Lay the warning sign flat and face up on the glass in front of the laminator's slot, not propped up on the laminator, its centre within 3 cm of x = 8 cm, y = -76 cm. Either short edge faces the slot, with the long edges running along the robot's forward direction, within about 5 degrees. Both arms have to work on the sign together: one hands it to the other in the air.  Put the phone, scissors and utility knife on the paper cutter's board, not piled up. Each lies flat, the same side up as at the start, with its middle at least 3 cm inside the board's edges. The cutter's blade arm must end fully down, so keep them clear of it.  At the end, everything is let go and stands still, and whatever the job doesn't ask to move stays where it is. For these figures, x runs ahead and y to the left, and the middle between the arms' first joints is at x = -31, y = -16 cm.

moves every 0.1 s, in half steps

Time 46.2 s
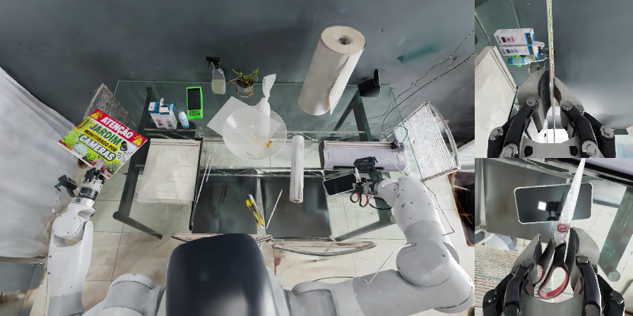C562 R625735340490589545598500522031e601636254 L372705356513502599501400502002e374712216

R407428535502486500490
R407430535502486500490
R407430533502486500490
R429444527502490500490
R450460520502492498490
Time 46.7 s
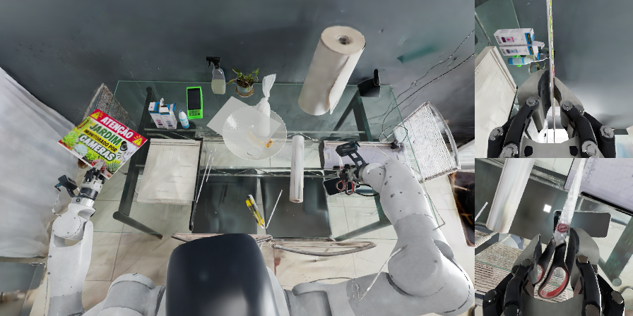C562 R605719347485588544595500532031e592628253 L372705356513502599501400502002e374712216

R477482509
R493494505
hold
hold
R497498506e498500504
R488492522501496494490e490498515
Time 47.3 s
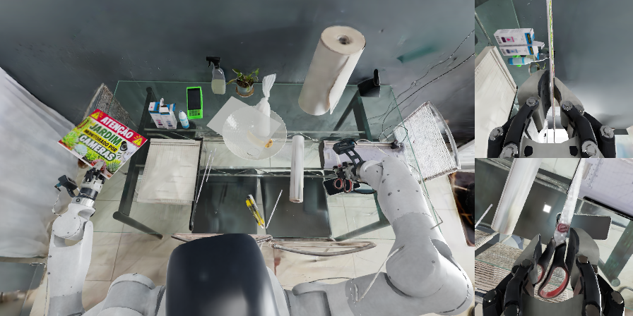C562 R603717349486588545594499533031e590627254 L372705356513502599501400502002e374712216

R473484543500490484490e475496531
R451480566501484478490e461494549
R424480586503478473490e449498562
R392488595503474471490e436504574
R351498602503468473490e425512583
